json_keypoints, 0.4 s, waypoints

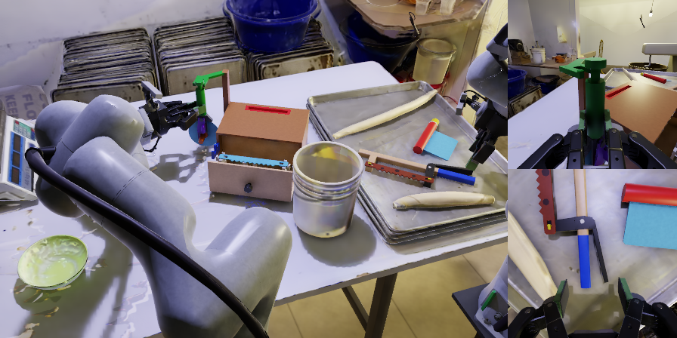R 386 -440 101, 18 21 -96, 76 -65 0, 70. L 753 204 158, 31 -95 1, -95 -31 5, 25. Camera -482 407 966, 74 -22 -64, -29 -96 -1
{"right": {"points": [364.5, -465.1, 216.7, 351.8, -411.1, 101.2, 420.1, -469.2, 101.3]}, "left": {"points": [715.9, 318.0, 156.9, 732.2, 197.0, 159.5, 774.7, 211.0, 157.2]}}

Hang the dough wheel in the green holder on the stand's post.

{"right": {"points": [364.4, -465.2, 216.6, 351.7, -411.3, 101.1, 420.1, -469.3, 101.3]}, "left": {"points": [731.0, 310.2, 155.8, 759.0, 193.1, 158.5, 778.0, 199.4, 157.5]}}
